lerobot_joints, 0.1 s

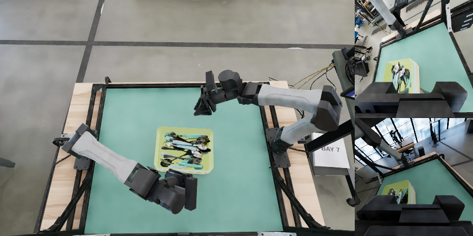R joints -32 84 59 -6 -28 7, 113 -63 202, -7 90 -44, 94 -9 -34, 32. L joints -27 120 116 -54 -35 -8, -167 9 205, 28 -66 -70, -91 6 -42, 31. Camera -297 19 1019, 42 0 -91, -1 -100 -1
{"right_j1.pos": -31.8, "right_j2.pos": 83.8, "right_j3.pos": 59.3, "right_j4.pos": -5.6, "right_j5.pos": -28.3, "right_j6.pos": 6.8, "right_grip.pos": 43, "left_j1.pos": -26.8, "left_j2.pos": 120.4, "left_j3.pos": 115.6, "left_j4.pos": -54.3, "left_j5.pos": -35.2, "left_j6.pos": -8.3, "left_grip.pos": 41}

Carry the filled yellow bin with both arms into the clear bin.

{"right_j1.pos": -31.8, "right_j2.pos": 83.8, "right_j3.pos": 59.3, "right_j4.pos": -5.6, "right_j5.pos": -28.2, "right_j6.pos": 6.8, "right_grip.pos": 41, "left_j1.pos": -26.8, "left_j2.pos": 120.7, "left_j3.pos": 115.5, "left_j4.pos": -54.3, "left_j5.pos": -35.1, "left_j6.pos": -8.3, "left_grip.pos": 41}
